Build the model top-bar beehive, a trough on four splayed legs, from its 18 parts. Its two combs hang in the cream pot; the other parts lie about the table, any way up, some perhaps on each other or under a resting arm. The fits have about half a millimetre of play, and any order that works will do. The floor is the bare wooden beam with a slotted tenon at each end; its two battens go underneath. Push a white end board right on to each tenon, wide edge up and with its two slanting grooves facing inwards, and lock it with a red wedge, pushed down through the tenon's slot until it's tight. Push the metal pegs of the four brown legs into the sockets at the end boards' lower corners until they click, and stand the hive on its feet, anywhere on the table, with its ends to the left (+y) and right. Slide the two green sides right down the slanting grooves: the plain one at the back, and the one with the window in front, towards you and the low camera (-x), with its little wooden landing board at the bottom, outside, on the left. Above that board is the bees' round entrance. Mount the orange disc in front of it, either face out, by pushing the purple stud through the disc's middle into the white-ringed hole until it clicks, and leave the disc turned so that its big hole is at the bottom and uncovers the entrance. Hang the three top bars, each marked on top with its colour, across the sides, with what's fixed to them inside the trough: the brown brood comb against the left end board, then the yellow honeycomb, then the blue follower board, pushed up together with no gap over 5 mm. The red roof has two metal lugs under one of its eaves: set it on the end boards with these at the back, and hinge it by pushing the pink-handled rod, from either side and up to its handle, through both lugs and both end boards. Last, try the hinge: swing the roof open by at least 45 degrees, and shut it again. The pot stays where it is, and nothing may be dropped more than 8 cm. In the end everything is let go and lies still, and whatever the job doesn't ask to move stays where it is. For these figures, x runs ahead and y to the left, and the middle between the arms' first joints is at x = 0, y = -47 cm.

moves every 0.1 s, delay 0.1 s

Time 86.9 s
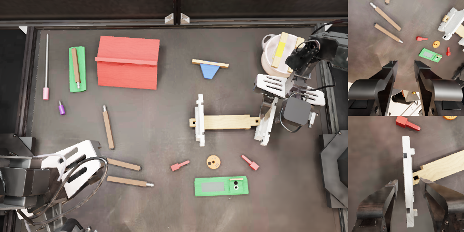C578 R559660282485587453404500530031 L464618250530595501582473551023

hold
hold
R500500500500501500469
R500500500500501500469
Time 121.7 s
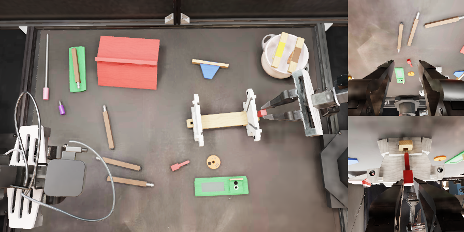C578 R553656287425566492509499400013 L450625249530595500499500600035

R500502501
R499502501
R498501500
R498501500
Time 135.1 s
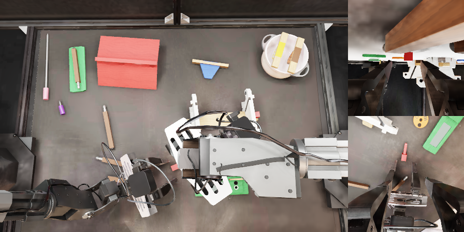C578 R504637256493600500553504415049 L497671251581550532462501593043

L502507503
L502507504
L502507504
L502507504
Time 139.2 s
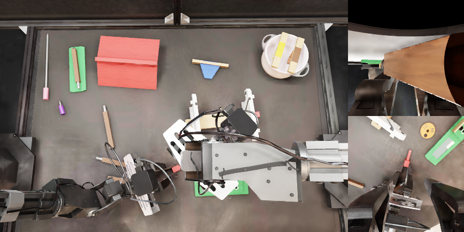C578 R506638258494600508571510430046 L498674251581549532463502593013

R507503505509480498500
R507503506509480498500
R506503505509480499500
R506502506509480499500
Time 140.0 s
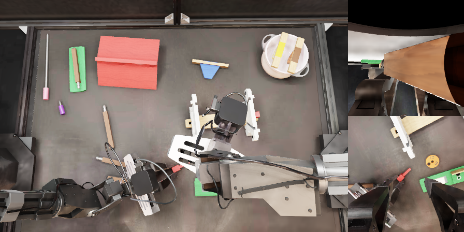C578 R510641262490597523595517472046 L498674251581549532462502593013

R504502503506486499500 L504467499
R503503504506486499500 L509472500491497495490
R504504505507483499500 L512478498484495494490
R505503506509480499500 L516479499480493493490
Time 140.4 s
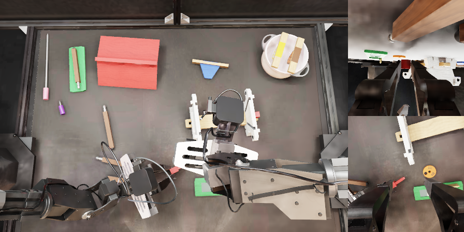C578 R512642263487595529598516491046 L497669250580553529461508592013

R506503505509479499500 L519478502480492493490
R505503505509479499500 L520478502480492493490
R505504505509479499500 L520476502480492492490
R505504505509479498500 L519476502480492493490
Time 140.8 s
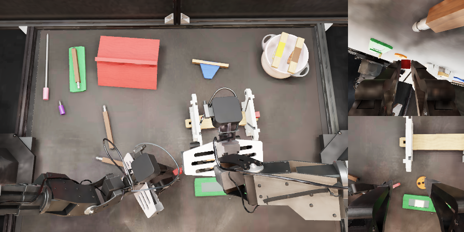C578 R514643265479592535597514521046 L500667249579558522452535580013

R505504505509479498500 L520475502480492493490
R505504505509479499500 L520474503480492493490
R505504505510479499500 L519472503480492493490
R505504505510479499500 L519471503481492494490
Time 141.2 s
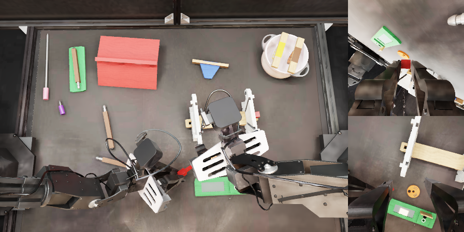C578 R517644267472588538589509545046 L503665248578560515445556562013

R505505504509479498500 L517471504481491494490
R505505505509479498500 L517471505481491495490
R505505506509480498500 L516471505481491495490
R505506507509480498500 L516470507481491495490
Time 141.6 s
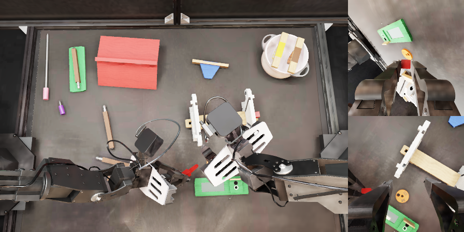C578 R519645268463584539574501567046 L505661248577563509439570538013

R506506507508480498500 L515469507482491496490
R506506508508480499500 L514469509483491496490
R506506507508480499500 L513469510483490497490
R505506506508481499500 L513469511483489497490
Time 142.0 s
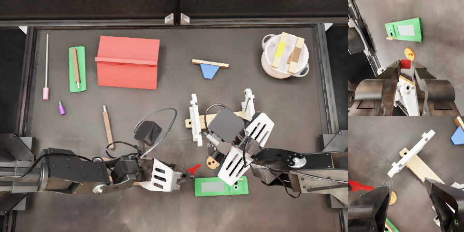C578 R521647271455581537555493583046 L507657249576565503435575511013

R506506506508483498500 L512468512483489497490
R504505504506486498500 L511468512483488498490
R504506504505489498500 L510468513483488498490
R503506503503491499500 L509468516483487499490
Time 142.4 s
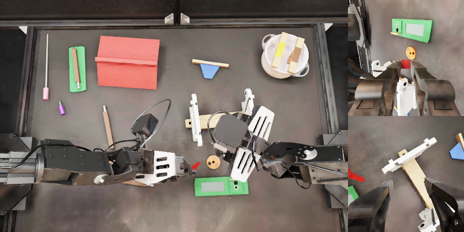C578 R523647272449579535539484591046 L507653251574568499433573485013

R503505503503492499500 L508469516483486499490
R502504502501496499500 L507468517485487499490
R501504501 L506470518486487500490
R501504501 L505468519486486500490
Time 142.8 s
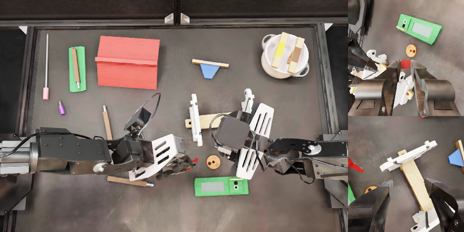C578 R523648273447578534532482593046 L507649255571571496435562457013

R501504501 L504468521487485500490
R501504500 L502469522487485501490
R500503500 L502469522488485501490
R500503500 L501469523488484501490
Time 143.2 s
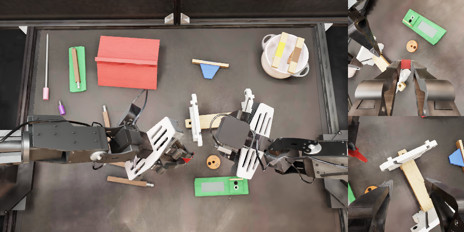C578 R524648273447578533532482593046 L506646259567574495441549436013

R500503501 L500469523489483501490
R500503500 L498470523489483501490
L497469523489483501490
L496470523490483501490
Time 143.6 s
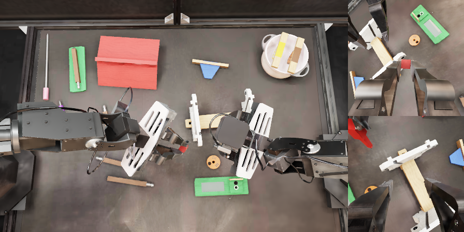C578 R524649273448578533532482593046 L502641265562578496455531416013

L496470523490482501490
L495470523490482501490
L494471524491481501490
L494473525492481501490
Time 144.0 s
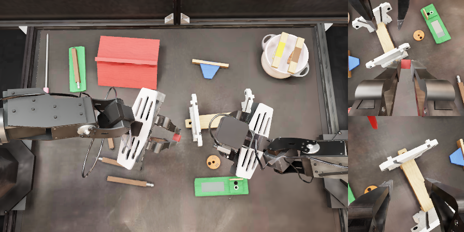C578 R524649273448578533532482593046 L499637271557582498475515404013

L495475524492481501490
L498483524492481501490
L502489525492480501490
L511503522495484500490
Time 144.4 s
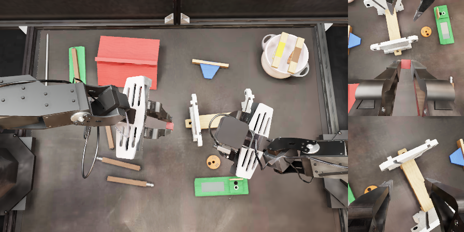C578 R524649273448578533532482593046 L496635277553585501498503400013

L519518517497489500490
L523523515498493499490
L524523511500496498490
L523519510500497497490
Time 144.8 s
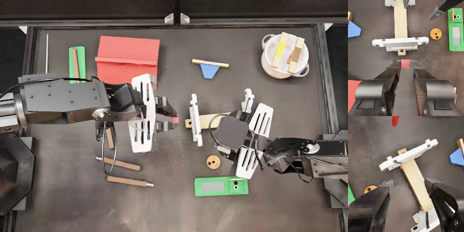C578 R524649273448578533532482593046 L500645280550587503507499400013

L522514508501498497490
L517504507501499497490
L514502506501499497490
L513502505501500497490
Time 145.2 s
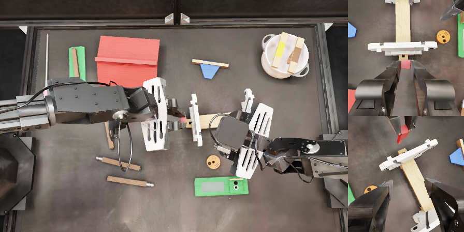C578 R524649273448578533532482593046 L504652281550587503509499400013

L513501505501500496490
L512499504501500496490
L510495504501500496490
L508496503501500497490
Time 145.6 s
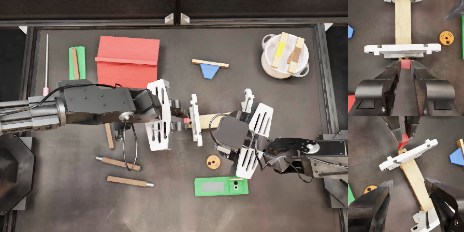C578 R524649273448578533532482593046 L506656282550586503509499400013

L507497503
L506499504
L506500503
L505499503
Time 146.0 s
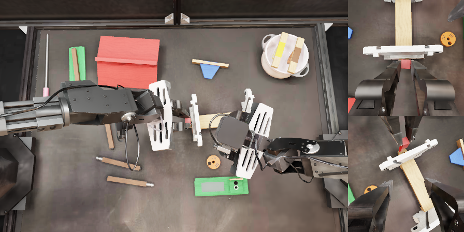C578 R524649273448578533532482593046 L506658282551586504509499400013

L504496503
L504494502
L504494502
L504494502
L504494502
L504493502
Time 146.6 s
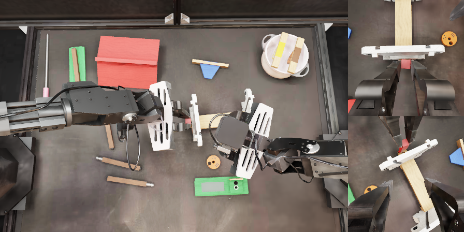C578 R524649273448578533532482593046 L507658282551586504509499400013

L503493502
L504495502
L502495503
L502496502
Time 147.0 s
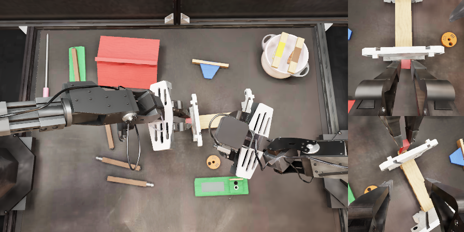C578 R524649273448578533532482593046 L507658282552586504508499400013

L501497501
L501497502
L500498501
L501498501
L500498500
L500499502501499498490
L499498503503498497490
L498499503502498498490
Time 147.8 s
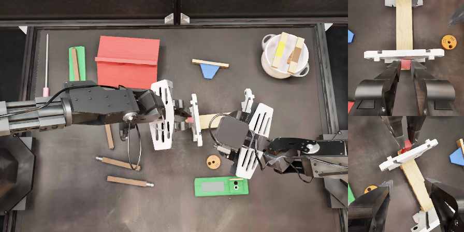C578 R524649273448578533532482593046 L508656283554584506510501400013

L497501502
L497502500
L496503499
L497502498
L496503499
L497502499
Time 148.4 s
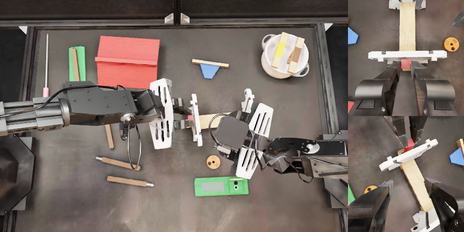C578 R524649273448578533532482593046 L508656284555584507510501401013

L498502499
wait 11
L499501500
L499503499
L500503500
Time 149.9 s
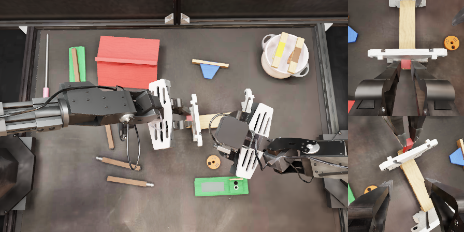C578 R524649273448578533532482593046 L507657283554584507511501401013

L500503500
L500503500
L501504500
L502504500
